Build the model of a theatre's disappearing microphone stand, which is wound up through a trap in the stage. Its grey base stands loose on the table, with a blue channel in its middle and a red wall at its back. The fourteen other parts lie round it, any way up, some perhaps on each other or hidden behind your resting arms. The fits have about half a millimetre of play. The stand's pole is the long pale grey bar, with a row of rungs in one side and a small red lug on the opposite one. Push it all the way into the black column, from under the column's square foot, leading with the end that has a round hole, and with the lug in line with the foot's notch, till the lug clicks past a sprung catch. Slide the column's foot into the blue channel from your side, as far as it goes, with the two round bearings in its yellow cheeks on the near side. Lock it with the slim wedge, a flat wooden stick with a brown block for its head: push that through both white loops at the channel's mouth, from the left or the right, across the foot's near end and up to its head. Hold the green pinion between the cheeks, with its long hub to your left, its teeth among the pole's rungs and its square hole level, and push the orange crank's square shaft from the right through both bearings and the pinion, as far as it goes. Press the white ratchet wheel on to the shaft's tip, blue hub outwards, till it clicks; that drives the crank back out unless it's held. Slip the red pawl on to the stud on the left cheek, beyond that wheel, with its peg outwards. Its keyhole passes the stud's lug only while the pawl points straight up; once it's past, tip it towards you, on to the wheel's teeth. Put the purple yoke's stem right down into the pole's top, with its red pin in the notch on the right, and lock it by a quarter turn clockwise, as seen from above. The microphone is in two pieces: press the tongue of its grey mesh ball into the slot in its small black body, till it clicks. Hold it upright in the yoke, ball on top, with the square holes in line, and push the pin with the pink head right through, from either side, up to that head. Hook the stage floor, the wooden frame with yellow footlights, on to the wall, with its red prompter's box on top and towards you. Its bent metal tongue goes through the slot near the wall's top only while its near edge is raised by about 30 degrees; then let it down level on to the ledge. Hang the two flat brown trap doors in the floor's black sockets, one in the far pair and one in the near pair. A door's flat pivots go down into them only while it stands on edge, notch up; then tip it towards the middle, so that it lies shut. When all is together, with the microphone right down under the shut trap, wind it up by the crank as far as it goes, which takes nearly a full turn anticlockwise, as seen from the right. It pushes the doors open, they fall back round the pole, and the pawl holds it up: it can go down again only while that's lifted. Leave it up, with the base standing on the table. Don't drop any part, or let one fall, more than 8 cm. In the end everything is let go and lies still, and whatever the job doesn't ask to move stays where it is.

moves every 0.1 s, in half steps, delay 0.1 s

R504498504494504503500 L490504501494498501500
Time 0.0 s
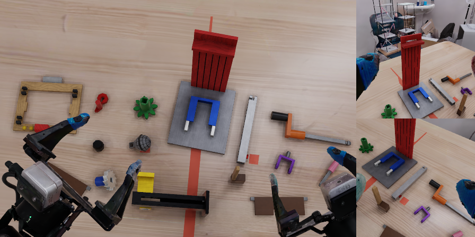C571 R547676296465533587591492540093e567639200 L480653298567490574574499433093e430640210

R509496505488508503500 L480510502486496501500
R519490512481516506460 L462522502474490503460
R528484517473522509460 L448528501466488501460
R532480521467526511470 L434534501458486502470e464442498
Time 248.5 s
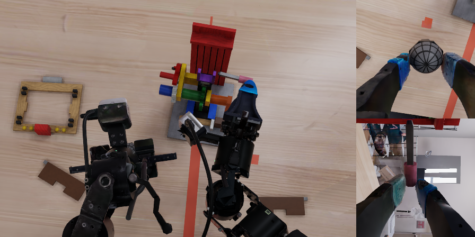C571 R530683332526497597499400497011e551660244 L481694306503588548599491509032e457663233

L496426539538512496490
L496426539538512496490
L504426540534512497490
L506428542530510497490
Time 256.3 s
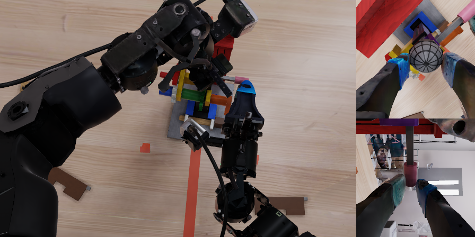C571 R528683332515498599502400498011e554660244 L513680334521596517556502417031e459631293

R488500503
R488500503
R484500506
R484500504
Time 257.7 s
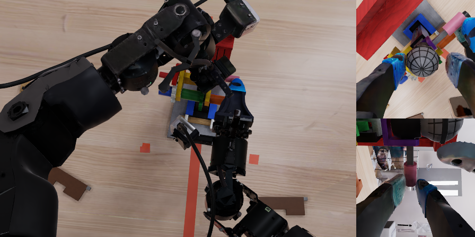C571 R524683333516498599501400498011e552660246 L514679334522596517555502417040e459631293

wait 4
L494484497
L491466495
L496470498
R496500500 L498472500
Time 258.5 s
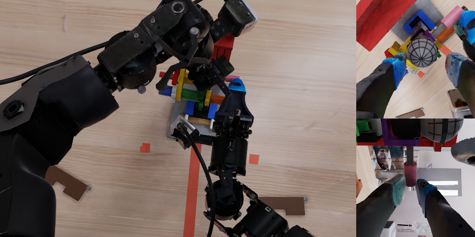C571 R524683333516498599501400498011e552660246 L512675334521596518555503417040e458630293

R492500501502502500490 L495474494
R490500501 L496472496e483474508
R494500501 L498480500e485474508
R492500501500502500490 L494490505
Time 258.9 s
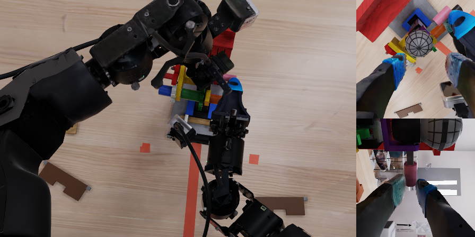C571 R523683333516497599501400497011e550660247 L512672332521596516555502417040e456628294

R488500501500504500490
R484498502e490498517
R484498502502504500490e492496519
R486498501
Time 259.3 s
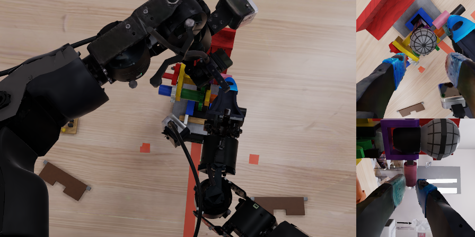C571 R520683333518497598500400497011e548660249 L511671333521596517555503417040e455626294

R484498502502504500490
R492498501
R494500501
hold
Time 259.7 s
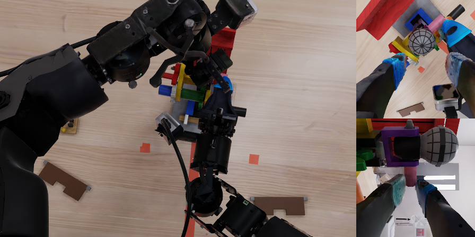C571 R519683334521496598500400496011e546660250 L511671333521596517555503417040e455626294

hold
R496500498
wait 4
R498500500500500500514
R500500500500500500511
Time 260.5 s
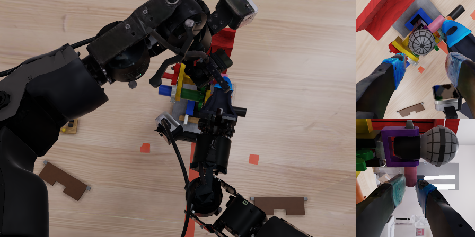C571 R519683334521496598500400496013e546660250 L511671333521596517555503417040e455626294

R500500500500500500507
R506500499
R506500499
R506500501
R504500502
hold
R499500490 L486508497
R498500478 L471516495500496500500
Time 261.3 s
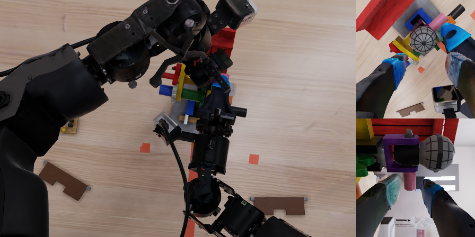C571 R518683334521495598500400495021e547660249 L511671333521596518555503417040e453627293

R500508460494500501500 L437532490498490500511
R502516443486500499500 L416544484498486500511
R518526438470502499500 L398554482498484500507
R530532439456502500500e557492464 L395556481498484500500
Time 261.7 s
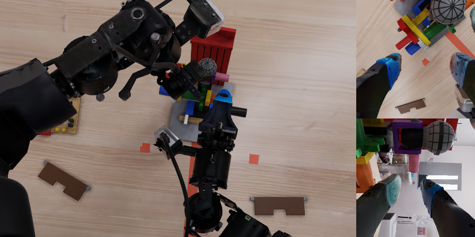C571 R519686324521505598499400506021e551660245 L496679331521596519562502422050e442630288

R542536441448504499534e561486468 L392556481498484502500
R543534445444500500534 L393556481498484502500
R544536443442502502521 L393556481498484500500
R551532449444504500500 L393556481498484500500
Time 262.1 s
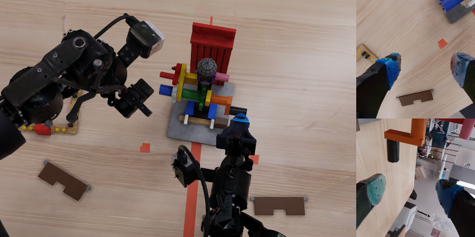C571 R528695313523544587498411546055e561658239 L475690327519596520571501430050e429632279

R549534447442504500500 L392556481498484500500
R551534449442504500500 L393556479496484500500
R553534448443504498500 L387558479496482502500e471506455
R555534448443504498500 L389556479496482502500e478508460
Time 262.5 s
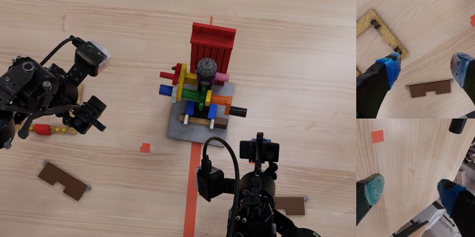C571 R538703302524577560499439579055e568655236 L455700324517596521578500437050e421632270

R553534446443504498500 L393554479498484502500
R553532450443504498500 L396552482498484502500
R552532455445504498500 L422538486496488502500
R556528460449504495500e540462560 L444528488496492502500
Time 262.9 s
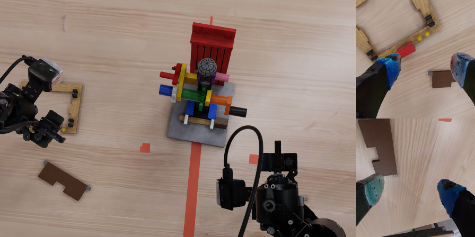C571 R546711290523595522502477597055e571652239 L436710321514597522584500446050e418632265

R546520473463500494500 L475514494
R536514482477500492500 L488506497
R517508490488500497500
R508502497
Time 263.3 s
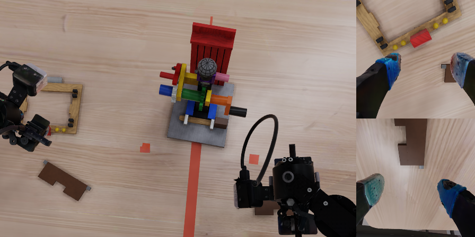C571 R552714285526597504501496600055e576648246 L433711321514597522585499447050e418633264

R504500502
hold
hold
hold
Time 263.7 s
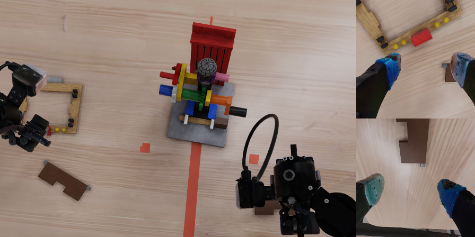C571 R553715285527596503501497600055e576647246 L433711321514597522585500447050e419633265

hold
R506520499500502500494 L502520504500500502494
R510538501500502500494 L503536506500498502494
R516540498 L505538506
R508532497e502492520 L500530504
R508526497e504488524 L500526504
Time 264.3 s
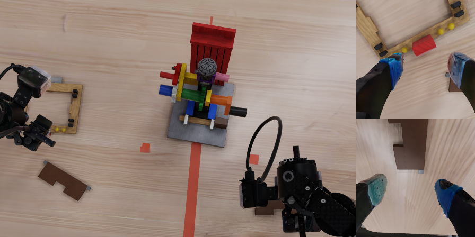C571 R555722285526597502502498600050e575647247 L433717322513597522585500448045e422636267

R508520503 L502520504
R510516503 L504518502
R506516501 L502516502
R502516502 L502514502
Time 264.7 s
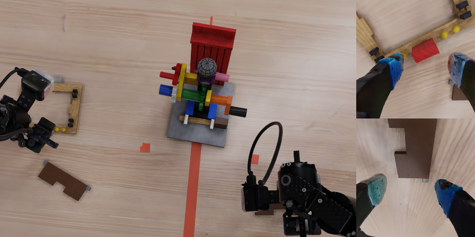C571 R557725285527596502502498600050e575646250 L434721322513597522585500448045e424639268

R502514502e497498512 L502514504
R502514502e497498512 L502514504
R502508502502500500460 L502508504500500500460
R500504502502500500460 L500502502500500502460
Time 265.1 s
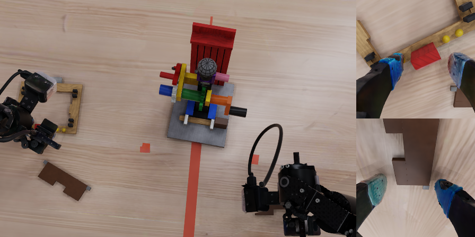C571 R557727285527596501501499600036e575646251 L434724322513597521585500448031e426640269

R500504504504502500464 L500498502500500500469
R500502504504502500466 L500498502500500500472
R500502504504502500466 L500498502500500500472
R500502504504502500466 L502498502500500500472
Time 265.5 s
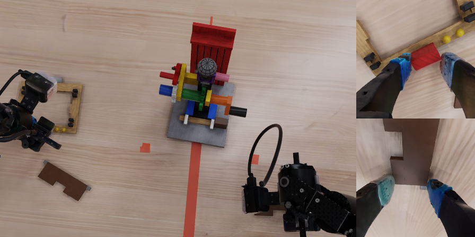C571 R557727285527596501501499600034e575646251 L434724323513597521585500448029e426640269

R500502504
R500502504
R500502504
R498502504
R498502504
R500502504
R501502506
R501502506
R500494504 L500492500
R500486504 L500482500
R496468502504500504490 L510470497
R496454498505498510490 L518462494
R492446499512494521490 L549470483502496498490
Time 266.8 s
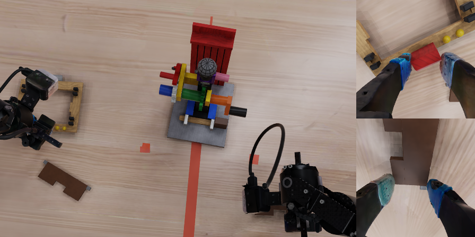C571 R557722285524597503502496600034e579642249 L436719323512597521585501448029e424638268

R489444495517490530490 L571480471502492498490
R487444489522488538490 L594492456500494496490
R486446485525488544490 L604498453502494496490
R486446485525488546490 L594506458500494498490
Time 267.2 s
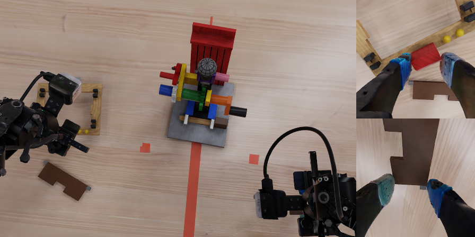C571 R555711283497598518497482598034e588631241 L451716317510597524589502455029e422638265

R486446485525488544490 L586512461500496496490
R486450485522490540490 L560520474500496498490
R488454485520490538490 L534528480e519528492
R493466489515492527490 L513526491e515522492
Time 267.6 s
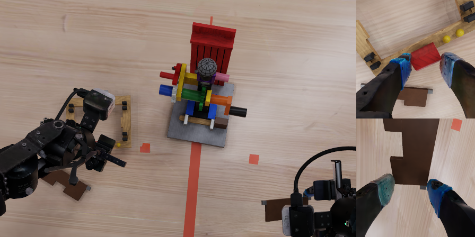C571 R552700282466588533499464593034e593617234 L464719311510596524590501457029e424642264

R499480490510494515490 L504520496
R497492492505496508490 L498510500
R499500494 L500504502
hold
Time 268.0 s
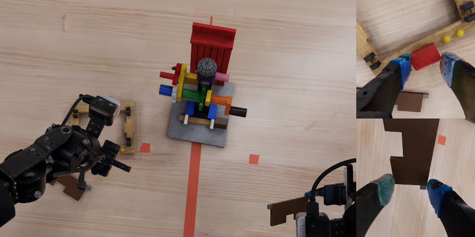C571 R552697281459584536499460592034e594613233 L464721310510597523591501458029e426644264

hold
hold
hold
hold
hold
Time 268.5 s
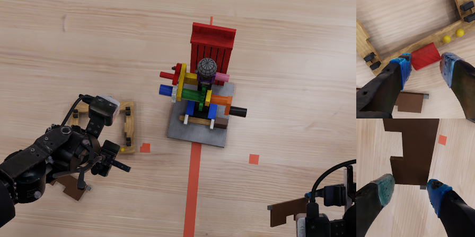C571 R552697280459584536499460592034e594613233 L464722310510597523590501457029e426644264

hold
L500506500
L500510498
L498514496500500498490
L498514496
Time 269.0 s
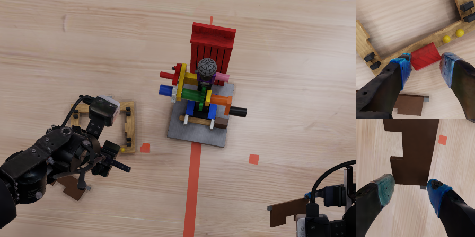C571 R552697280459584536499460592034e594613233 L464723310511596524590500457029e427645263

L495514494
L500514496
L500500500
hold
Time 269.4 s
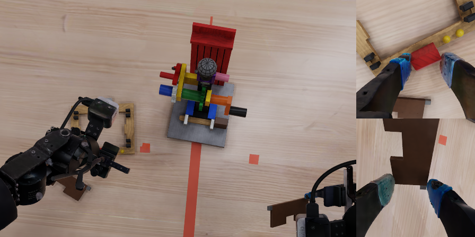C571 R552697280459584536499460592034e594613233 L464724310511596524590500457029e427645263

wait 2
L500500498500500500514
L500500498500500500511
L500500498500500500508
hold
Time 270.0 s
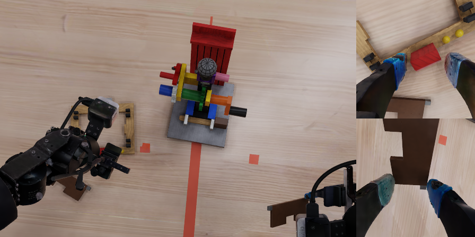C571 R552697280459584536499460592034e594613233 L464724310511596524590500457038e427645263

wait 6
R492504505494508501490 L498490498
R483510508488514501490 L497482494
R462516518478524502490 L499468492504502498500
R445518530472534501490 L503458488508504495500
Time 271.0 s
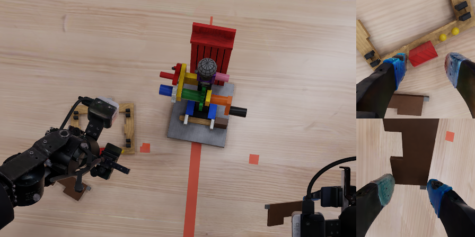C571 R550701280464588531509471595034e593618234 L464721310512596525590500456038e425644262

R431518537470538503490 L517460488519512490500
R429520537468540503490 L531470491531520485500
R432524539466542501490 L543482488536526480512
R436524543466544499490 L547488483540528478512
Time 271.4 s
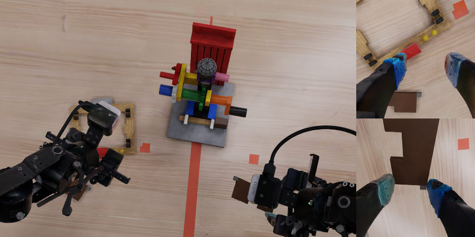C571 R538705284470593518534493594034e588631240 L469714309523589540585501448041e421641258

R436524543466544501490 L548492479540528476507
R438524543466544501490 L548494479540528476500
R444524540468544499490 L547496483540528478500
R446522538468542499490e424544544 L547498483540528480500
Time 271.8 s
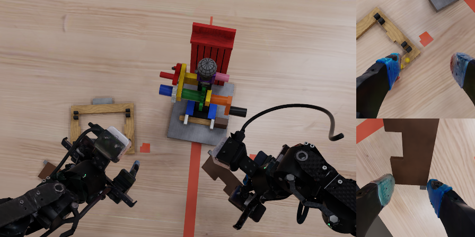C571 R524712292473596500564518575034e575646252 L480711307550563559572508431050e420642253

R461516528476530500490e441530532 L549498483540528478500
R472510523484522502490 L549498483540528478500
R491504515494512499490 L547498483540528478500
R499498510 L549498485540526478500e548546493
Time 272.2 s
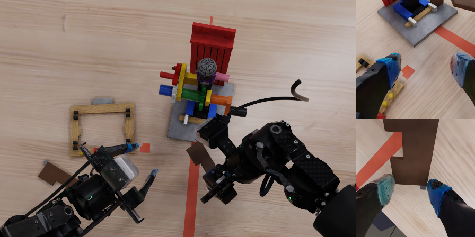C571 R518715295473596492575526561034e566651257 L490708304571533562559520422050e426648252

R497496506 L543500488538524480500e554546499
R499496506 L539498492536522480500
R499496506 L528500497527516487500
R499494506 L520500502517510492500
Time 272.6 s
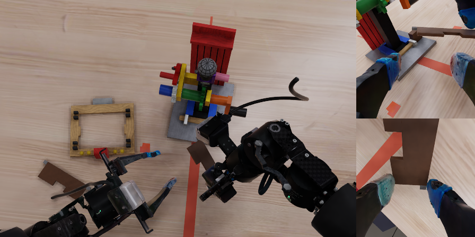C571 R518715295473596492575526561034e565651257 L498707301583508555550533420050e434655252

R499496506 L510500501510506495500
R498498504 L502502502
hold
hold
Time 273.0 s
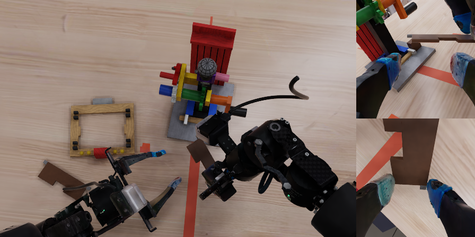C571 R518715296473596492575526561034e565651257 L499707301584504553549535420050e438657253

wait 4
L515502507500498502500
L525504513
L528502515
L522502514
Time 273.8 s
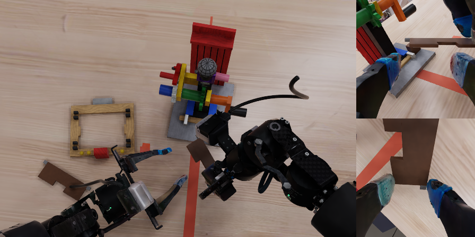C571 R518715296473596492575526561034e565651257 L504707303584503554549535420050e440658254

L511504507
L509502507
L509504507
L513502509
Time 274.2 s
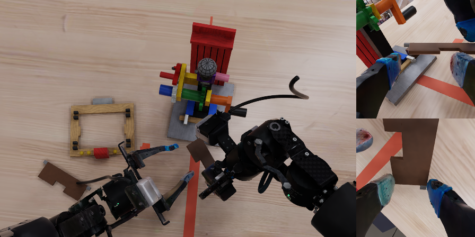C571 R518715296473596492575526561034e565651257 L506707304584503554549536421050e443659255

L513502509
L513502509
L509504507
L502504504498498502460
